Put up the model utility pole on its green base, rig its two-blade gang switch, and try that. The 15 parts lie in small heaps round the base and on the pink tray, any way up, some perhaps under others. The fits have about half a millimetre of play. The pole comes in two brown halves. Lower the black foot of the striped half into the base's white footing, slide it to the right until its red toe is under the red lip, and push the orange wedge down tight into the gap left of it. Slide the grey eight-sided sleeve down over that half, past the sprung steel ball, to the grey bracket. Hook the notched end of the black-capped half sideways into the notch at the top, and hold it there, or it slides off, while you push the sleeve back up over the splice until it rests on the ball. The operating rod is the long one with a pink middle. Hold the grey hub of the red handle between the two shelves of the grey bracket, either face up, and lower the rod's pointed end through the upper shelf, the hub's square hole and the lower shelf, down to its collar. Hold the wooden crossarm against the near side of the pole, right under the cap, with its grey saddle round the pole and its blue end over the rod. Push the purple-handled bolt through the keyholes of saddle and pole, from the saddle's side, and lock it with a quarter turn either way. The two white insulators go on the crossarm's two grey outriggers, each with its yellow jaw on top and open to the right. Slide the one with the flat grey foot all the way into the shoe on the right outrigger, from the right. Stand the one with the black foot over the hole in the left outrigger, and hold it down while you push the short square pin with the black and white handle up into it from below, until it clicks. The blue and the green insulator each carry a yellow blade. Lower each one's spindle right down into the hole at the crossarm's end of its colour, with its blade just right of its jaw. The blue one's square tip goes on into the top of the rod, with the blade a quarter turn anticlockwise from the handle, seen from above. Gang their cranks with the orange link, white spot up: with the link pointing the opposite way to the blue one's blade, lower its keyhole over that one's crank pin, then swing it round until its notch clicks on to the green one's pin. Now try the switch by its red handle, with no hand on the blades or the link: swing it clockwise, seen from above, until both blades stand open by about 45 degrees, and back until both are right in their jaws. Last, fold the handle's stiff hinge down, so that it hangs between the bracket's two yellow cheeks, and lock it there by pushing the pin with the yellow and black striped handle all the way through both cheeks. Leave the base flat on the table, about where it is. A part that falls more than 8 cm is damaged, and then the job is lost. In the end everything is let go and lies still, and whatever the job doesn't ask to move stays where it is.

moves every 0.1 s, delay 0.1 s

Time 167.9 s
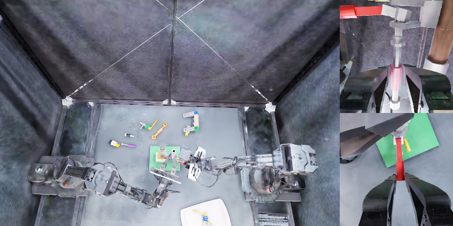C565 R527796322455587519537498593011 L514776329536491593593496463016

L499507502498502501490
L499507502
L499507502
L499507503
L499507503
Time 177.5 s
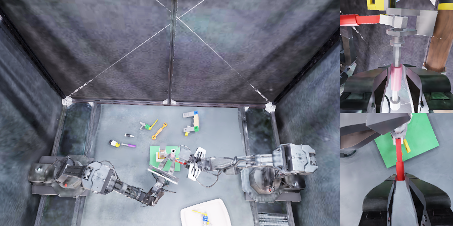C565 R527796322455587519537499593011 L514778329546494588588495453016

L501501498499503501490
L500501498500498501490
L499501498500493502490
L499501498500491502490
L499501498501490502490
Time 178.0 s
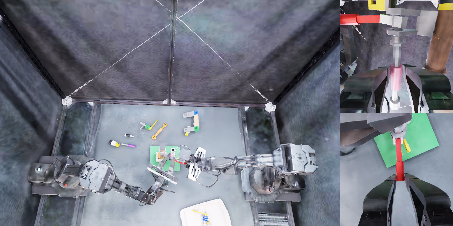C565 R527796322455587519537499593011 L514778329545496589589495455016

L499501497502489502490
L499502498503489502490
L499501499503489502490
L499502499502489502490
L499501500502489501490
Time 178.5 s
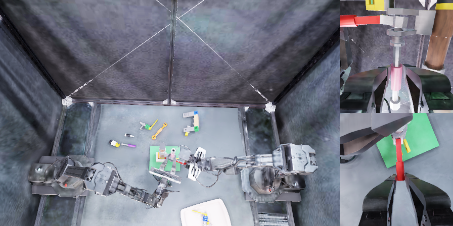C565 R527796322455587519537499593011 L514778329531495595595496469016

L500501500503495500490
L501501500503501500490
L501501500502506500490
L501501500502509499490
L501499501500508500490
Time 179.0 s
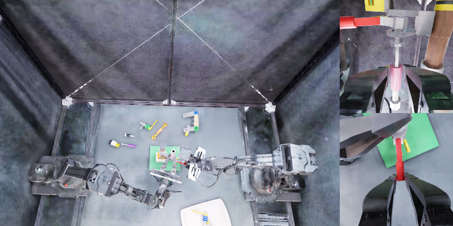C565 R527796322455587519537499593011 L514778329533492594594496467016

L501500500499507501490
L500500500499504501490
hold
hold
hold
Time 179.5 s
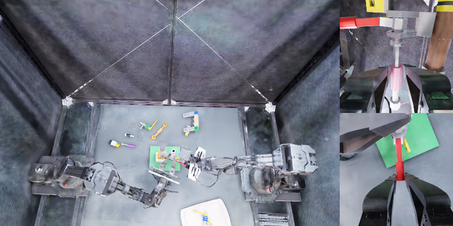C565 R527796322455587519537499593011 L514779329538494592592497462016

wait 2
L500501499
L501503499501501499490
L501505499
L501508499
L501507499
L501507499
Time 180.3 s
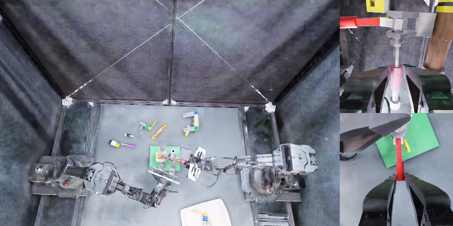C565 R527796322455587519537499593011 L514779329538493592592495461016

L502507499
L502507499
L501507499
L501507499
L501507499
L501507499
L501507499
L501507499
L501506499
L501506499
L501507499
R499499500500500500514 L501506499
R499499500500500500511 L501506499
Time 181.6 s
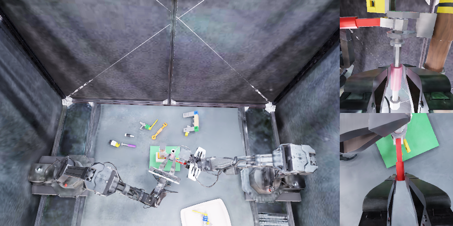C565 R527796322455587519537499593013 L514779329539492592592495461016

R500500500500500500508 L501506499
L500505499
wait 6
L500502499
L501502499
L501502500
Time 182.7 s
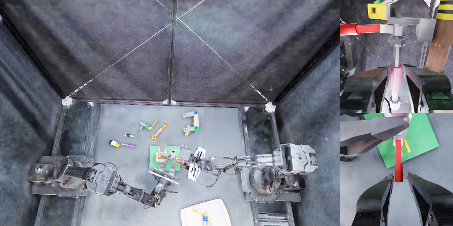C565 R527796322455587519537499593020 L514780329539492592592496461016

L501502499
L501502500
L501502500
L501503500
L501503500
L501503500
L501503500
L501503500
L501503500
L501503500
L501503500
L501503500
L501501499499500500514
L501499499500500499511
L500499500500500499508
L499498503
L499498506
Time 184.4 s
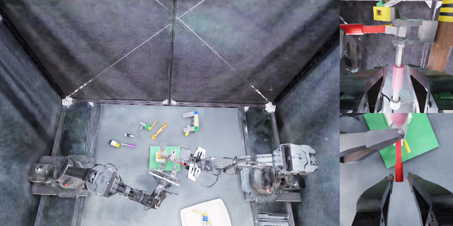C565 R527796322455587519537499593020 L515781327540493592592495460026

L499498506
L499498506
L499498505
L499498505
L499498505
L499498504
L499498504
L499499502
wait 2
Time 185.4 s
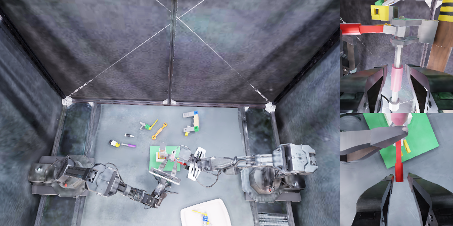C565 R527796322455587519537499593020 L514781328539492592592495461026

hold
R503493498 L497500492500500500506
R507486497 L495500484500500499506
R512475495 L491501472
R515468492 L488503462
R513480501494508499500 L474499474495496502500
R510495513488516498500 L461493491491491504500
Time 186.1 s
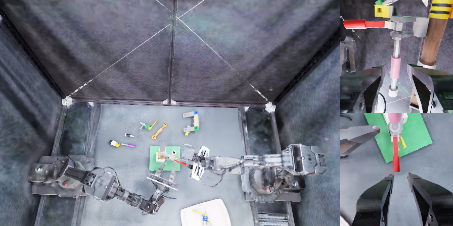C565 R531788321457588519540500592020 L509781319537493593593494463031

R508510530482527497500 L446488518485484505500
R507518543478535497500 L437485536481480506500
R498522547476538498500 L431492544478477506500
R487521547474538501500 L428498547476476506500
R463517544475533505500 L425507541474475505500
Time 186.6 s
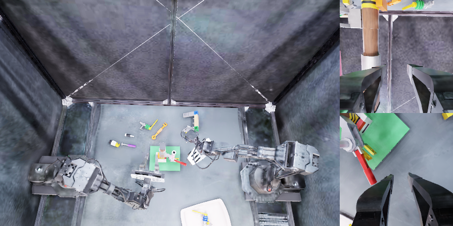C565 R533795336467594508578522559020 L483777334508522597600496493031

R446514544476530508500 L423512535472475503500
R431510535479521511500 L422519524468474500500
R425507528483515512500 L422524516466473498500
R422504519486509513500 L429528504465472494500
R422502512489505513500 L437530495465471490500
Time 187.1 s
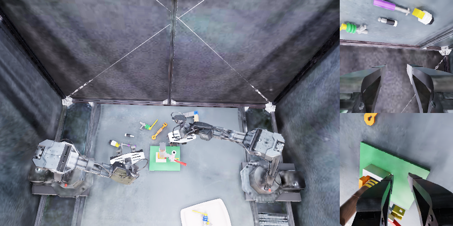C565 R505802351455589492586545522020 L449785346472563572594501535031

R432501507491503512500 L453530486466471486500
R439500502492501511500 L465528481467471483500
R453498501494501509500 L484524480470471479500
R464496501495501508500 L497520481473470476500
R479493502497501506500 L513515489477469472500
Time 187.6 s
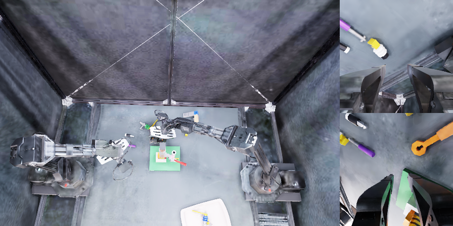C565 R482807354443581484580559511020 L434796340477596516566503575031

R489492500499500504500 L524511497479469471500
R494490500 L534506512484468470500
R495490500 L540503524488467469500
R495490501 L540508532492471474500
R496490500 L539513536496476478500
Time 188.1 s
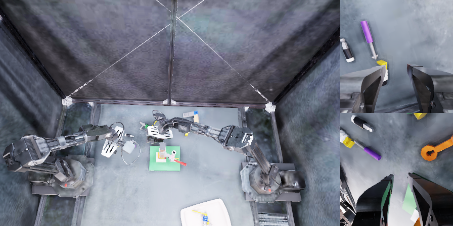C565 R481806354442580483579560510020 L445799345514599495529501596031

R497493500 L530519525498485487500
R498493500 L521522513499493493500
R498494500 L513515505500498497500
R498494500 L509507502
R499495501 L505504500
